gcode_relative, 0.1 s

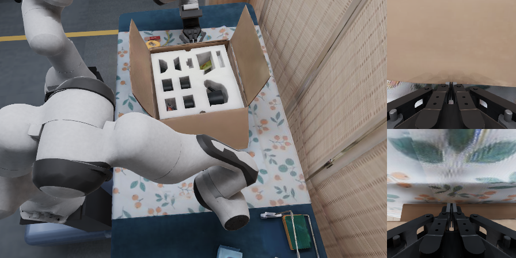R 548 -147 47, -5 83 -56, -100 -5 0, 1. L 517 364 46, 7 -82 -57, -100 -8 -1, 1. Camera 440 -503 971, 4 45 -89, 100 -8 0

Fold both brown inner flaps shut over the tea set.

T1 G91 G1 X0.8 Y-10.5 Z14.8 A-0.2 B-0.1 C0.0 S0.0
T2 G91 G1 X-1.1 Y13.5 Z18.7 A0.0 B0.0 C0.0 S0.0
